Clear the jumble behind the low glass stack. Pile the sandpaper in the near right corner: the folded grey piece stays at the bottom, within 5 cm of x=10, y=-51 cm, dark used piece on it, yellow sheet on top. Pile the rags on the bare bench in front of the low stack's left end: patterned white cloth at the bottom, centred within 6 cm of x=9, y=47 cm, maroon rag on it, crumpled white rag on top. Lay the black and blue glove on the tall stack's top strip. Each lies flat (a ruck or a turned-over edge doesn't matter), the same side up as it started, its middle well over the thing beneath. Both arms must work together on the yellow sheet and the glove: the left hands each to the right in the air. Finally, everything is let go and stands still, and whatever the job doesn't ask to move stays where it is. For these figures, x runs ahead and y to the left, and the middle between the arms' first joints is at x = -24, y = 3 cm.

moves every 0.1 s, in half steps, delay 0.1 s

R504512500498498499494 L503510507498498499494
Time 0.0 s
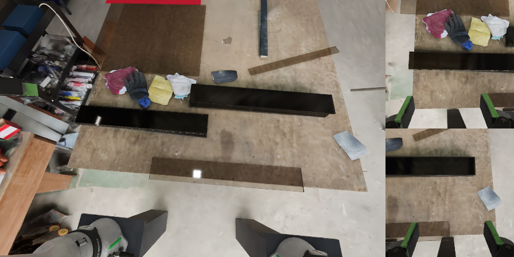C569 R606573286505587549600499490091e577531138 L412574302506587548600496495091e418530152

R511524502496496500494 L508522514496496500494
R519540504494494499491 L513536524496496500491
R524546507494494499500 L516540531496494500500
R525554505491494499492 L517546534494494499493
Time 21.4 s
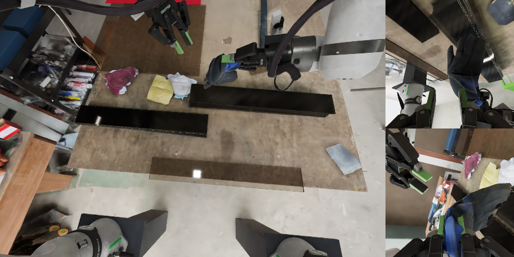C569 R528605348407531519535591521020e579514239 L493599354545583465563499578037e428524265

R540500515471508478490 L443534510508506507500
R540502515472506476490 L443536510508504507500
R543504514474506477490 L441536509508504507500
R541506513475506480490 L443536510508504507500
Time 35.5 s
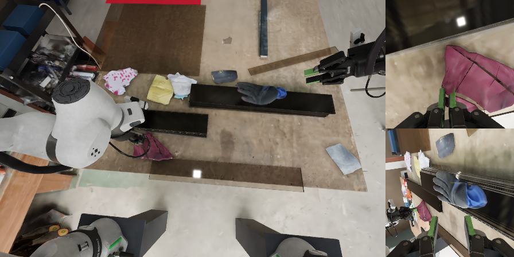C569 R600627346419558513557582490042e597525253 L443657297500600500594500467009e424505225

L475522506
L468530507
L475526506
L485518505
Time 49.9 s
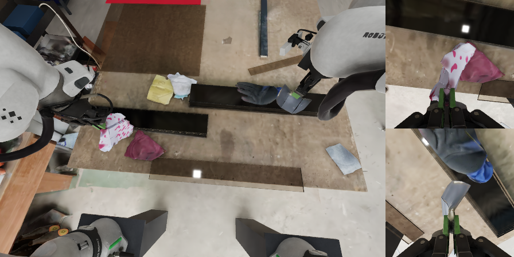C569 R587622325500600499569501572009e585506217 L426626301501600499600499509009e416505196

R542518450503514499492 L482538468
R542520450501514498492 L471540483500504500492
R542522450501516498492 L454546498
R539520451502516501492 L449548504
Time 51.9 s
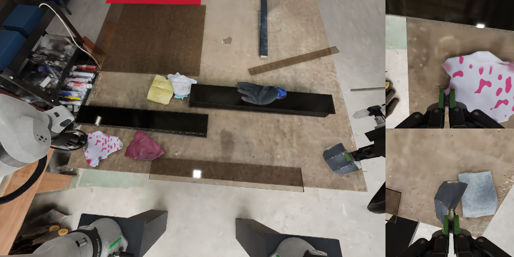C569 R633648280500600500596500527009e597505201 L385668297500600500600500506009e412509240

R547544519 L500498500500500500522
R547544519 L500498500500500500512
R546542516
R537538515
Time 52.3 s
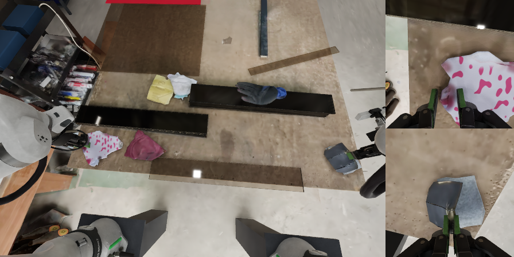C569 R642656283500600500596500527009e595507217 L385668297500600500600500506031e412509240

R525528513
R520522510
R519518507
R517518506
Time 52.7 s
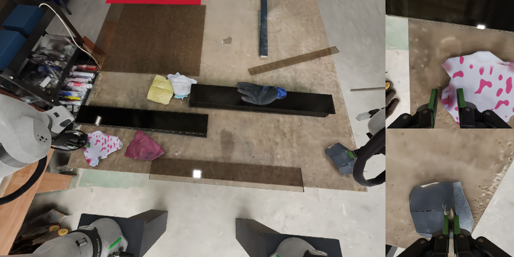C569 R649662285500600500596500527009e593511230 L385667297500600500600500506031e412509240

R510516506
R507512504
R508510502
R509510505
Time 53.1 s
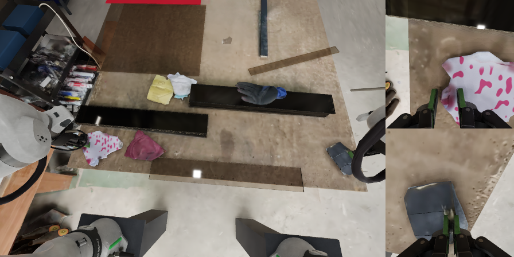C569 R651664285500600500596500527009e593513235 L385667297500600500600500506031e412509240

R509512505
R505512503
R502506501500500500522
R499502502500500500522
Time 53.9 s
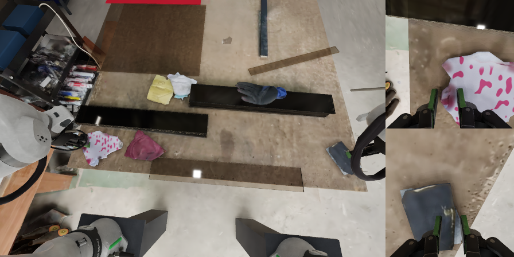C569 R652666286500600500596500528031e594514237 L385667297500600500600500506031e412509240

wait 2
R497484501 L509486501500504500500
R496466502 L518472501500508500500
R492442505 L531460500498510499500
R492434505 L535460496498510499500
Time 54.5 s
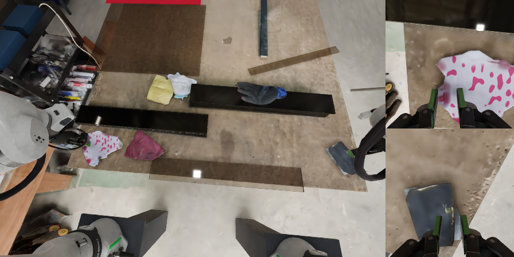C569 R652661287500600500596500528031e594512232 L387664298500600500600500502031e412507235

R492430505 L546466497500512500500
R492432505 L554470500500512500500
R493444503 L561484499500512500505
R496456502 L562494502500512500505
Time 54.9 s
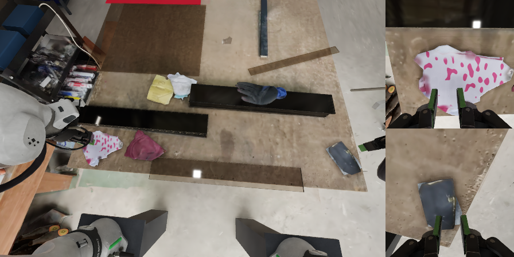C569 R650646289500600501596500528031e596507217 L399656298500600500600500492032e414505225

R500480500 L563502500500512500506
R500494500 L564500501500510500500
L563498500500510500500
L564500499500512500500
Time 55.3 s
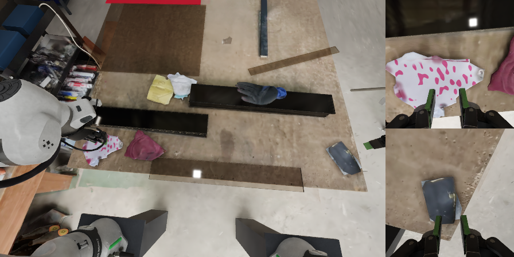C569 R650643289500600500596500528031e597506212 L412656298500600499599500483038e416504223

L563502500501512498500
L564502501501510498500
L560508501501510498500
L550512502500510500500
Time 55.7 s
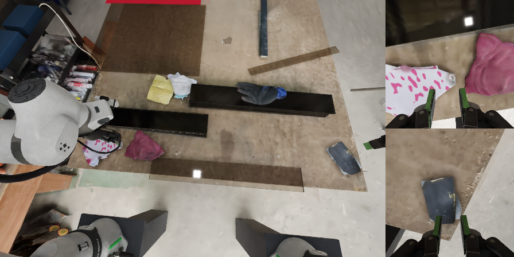C569 R650643289500600500596500528031e597506212 L424657298500600500597500474038e418504224

L534512502500506500500
L526512504500504500500
L522512502501504498500
L522514502501504498500
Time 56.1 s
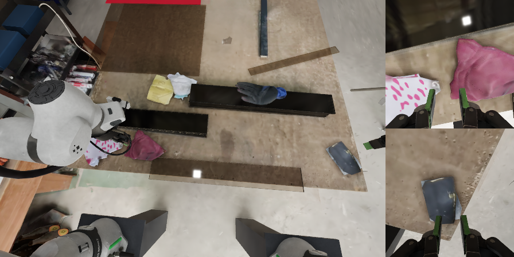C569 R650643289500600500596500528031e597506212 L430659299500600500595500470038e420505227

L518510501500504500500
L511504502
L509506501
L510510499500504500500
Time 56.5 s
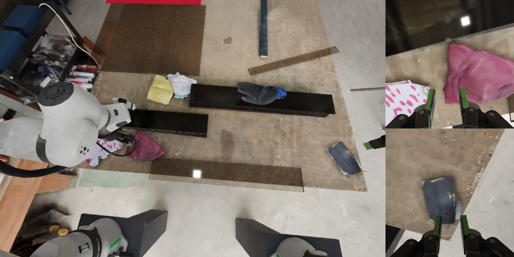C569 R650643289500600500596500528031e597506212 L433660299500600500595500468038e422505229

L513514501
L512514503
L506508501
L504504500
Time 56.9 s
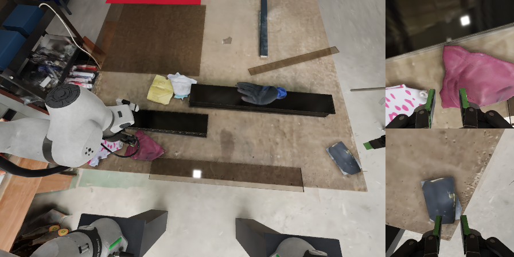C569 R650643289500600500596500528031e597506212 L435662299499600500594500467038e423506232

hold
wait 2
L502506501501502498500
L500512500
L498512499
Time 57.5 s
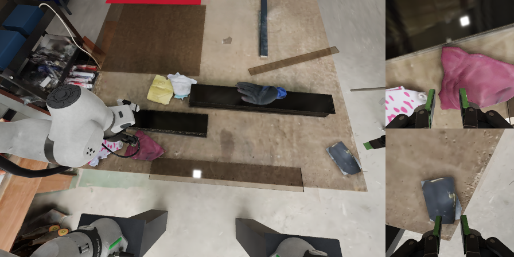C569 R650643289500600500596500528031e597506212 L435663299500600500594500466038e423506233

L498512499
L499512502
L499512502
L499510502
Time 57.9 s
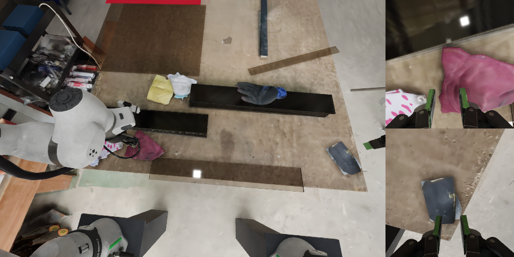C569 R650643289500600500596500528031e597506212 L434665299500600500594500466038e424507235

L502506501
L500508500
L500510500
L500510500
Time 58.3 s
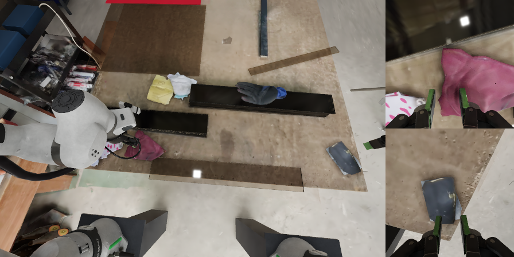C569 R650643289500600500596500528031e597506212 L434667299500600500594500466038e424508237

L502510501
L502512501
L500500500
L500500500
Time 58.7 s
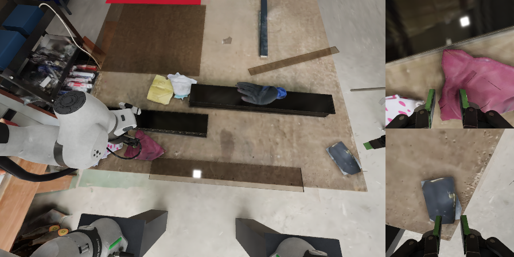C569 R650643289500600500596500528031e597506212 L434668299500600500594500466038e425508239

hold
hold
L498502499500500500463
L498500499500500500463
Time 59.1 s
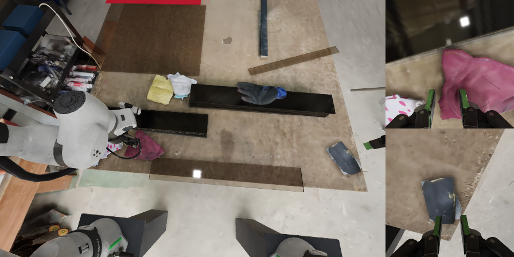C569 R650643289500600500596500528031e597506212 L435668299500600500594500466035e425508238

L498500499500500500466
L498500499500500500476
L498502496500500500485
L500502496500500500492
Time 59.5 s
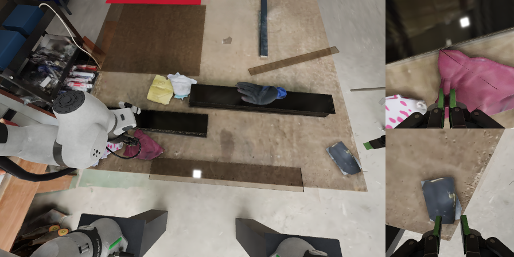C569 R650643289500600500596500528031e597506212 L434668299500600501594500466009e424508237

L502482497500500500492
L505464496499500502492
L515430498
L523412497
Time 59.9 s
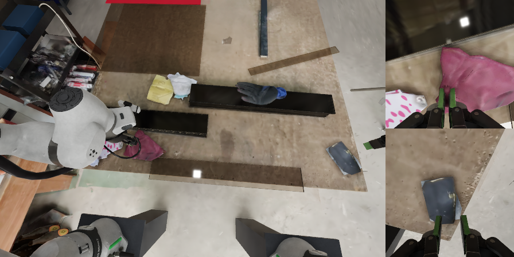C569 R650643289500600500596500528031e597506212 L436661299500600501594500466009e422506229

L536400494
L545400492
L547400496
L544400496
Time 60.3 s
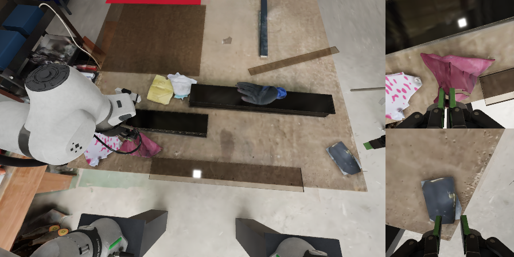C569 R650643289500600500596500528031e597506212 L445640298500600501594501466009e417504209

L531406495
L521410496
L508450498
L503486499
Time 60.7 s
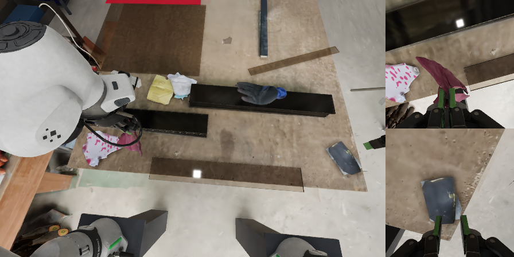C569 R650643289500600500596500528031e597506212 L449624298500600501594501466009e414505197

L501510498
hold
L502496501
L502496501
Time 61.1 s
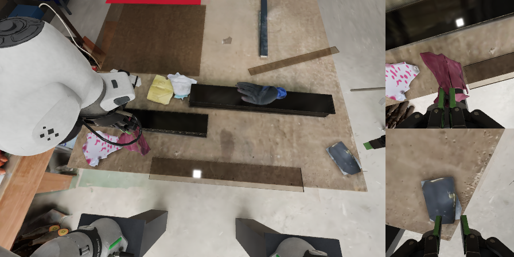C569 R650643289500600500596500528031e597506212 L449624298500600501594501466009e414505197

hold
hold
L486500501
L473502502
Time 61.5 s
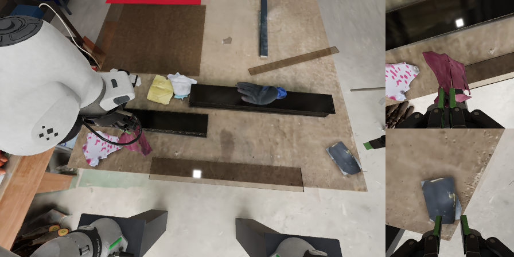C569 R650643289500600500596500528031e597506212 L449624298500600501594500466009e413505196

L450502505
L440504506498500499492
L433506507
L433508507
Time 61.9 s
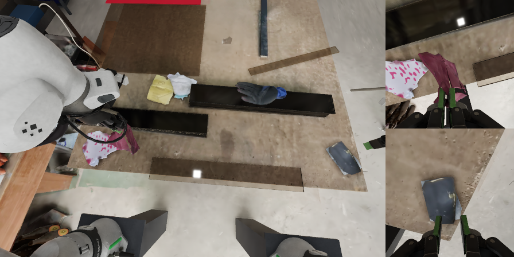C569 R650643289500600500596500528031e597506212 L438624299501600499594499467009e413506195

L438518507
L442526507
L446540508
L449546507
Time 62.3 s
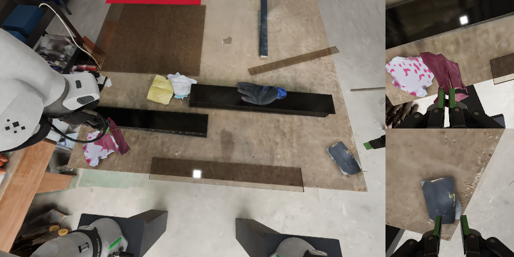C569 R650643289500600500596500528031e597506212 L426629300501600499594499467009e412505197

L448546506
L445544507
L444540508
L445542507
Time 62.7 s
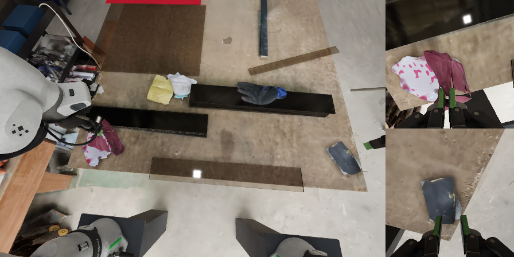C569 R650643289500600500596500528031e597506212 L415638301501600499594499467009e413504205

L445544507
L445544507
L446546508
L449546507
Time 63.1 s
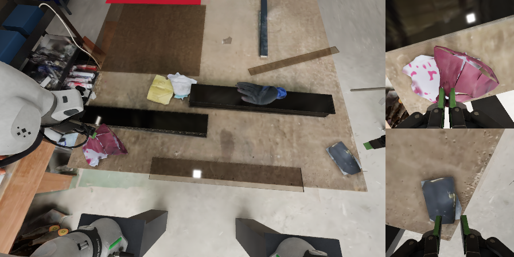C569 R650643289500600500596500528031e597506212 L404647301500600499594499466009e413504215

L449546507
L449546507
L469528505
L474524505
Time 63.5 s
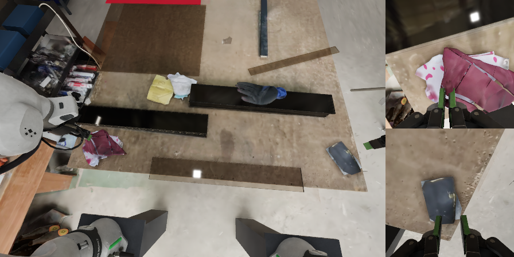C569 R650643289500600500596500528031e597506212 L394656302500600499594499467009e413505227

L475524503
L467530504
L475526503
L483516506
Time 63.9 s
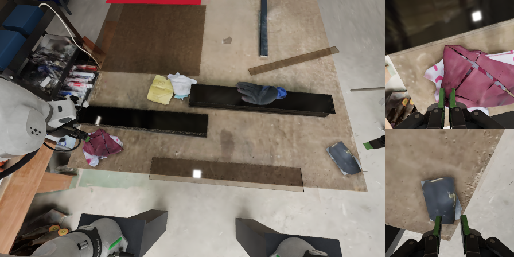C569 R650643289500600500596500528031e597506212 L390660303500600499594499466009e413507234

L485516502
L485516502
L489512503
L489510503
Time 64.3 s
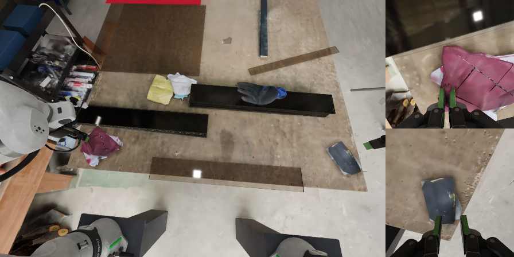C569 R650643289500600500596500528031e597506212 L387663303500600499594499466009e414508238

L490512501
L490514501
L493508503500500500522
L496502502500500500522
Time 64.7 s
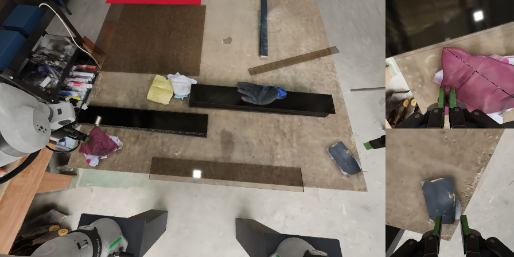C569 R650643289500600500596500528031e597506212 L386665303501600499594499467009e414509240

L497500501500500500522
L498500499500502500512
hold
hold
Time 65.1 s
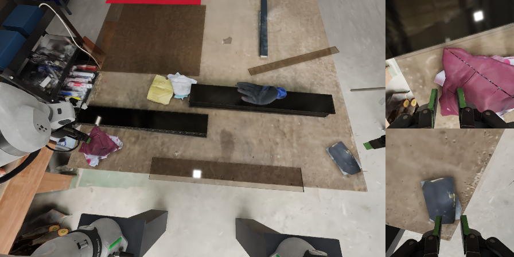C569 R650643289500600500596500528031e597506212 L386665303501600499594499466031e414509241

hold
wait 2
L507484504500496500500
L515468509497494501500
L527454516496492500500
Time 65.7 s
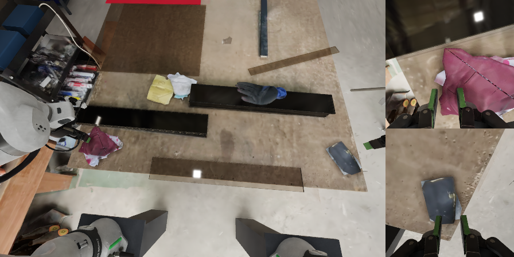C569 R650643289500600500596500528031e597506212 L387662304501600499595499468031e414508238

L532452521494492499500
L540460526493490500508
L548464529493490500508
L554478535495490501510
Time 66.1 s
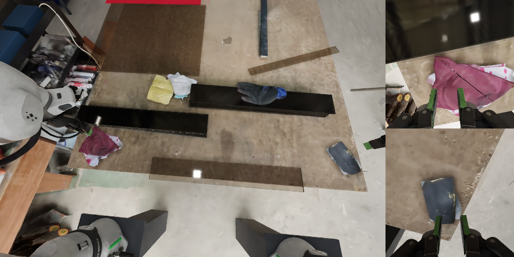C569 R650643289500600500596500528031e597506212 L395653310501600495597498475039e414506233

L556488536495490501500
L557500537495490501507
L558502539494490499505
L556502538494490499508
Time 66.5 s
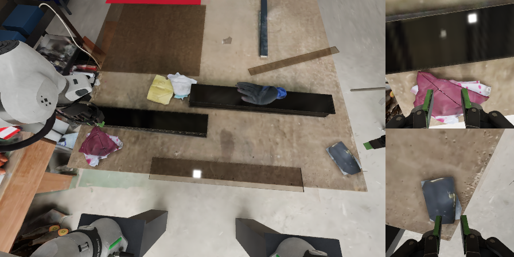C569 R650643289500600500596500528031e597506212 L407651317501600492598497482047e418507236

L556500538496490500500
L558502539495490501507
L559502538495490501500
L558502539494490499508
